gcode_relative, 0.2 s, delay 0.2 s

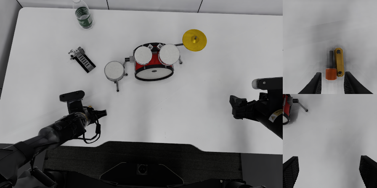R 268 -265 274, 56 11 -82, 16 -99 -2, 76. L 233 228 41, 30 7 -95, 29 -96 2, 27. Camera 100 16 864, 27 2 -96, 6 -100 0

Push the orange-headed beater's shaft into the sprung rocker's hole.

T1 G91 G1 X0.0 Y0.0 Z0.0 A0.0 B0.0 C0.0 S75.4
T2 G91 G1 X2.2 Y0.5 Z-5.6 A0.0 B0.0 C0.0 S26.5
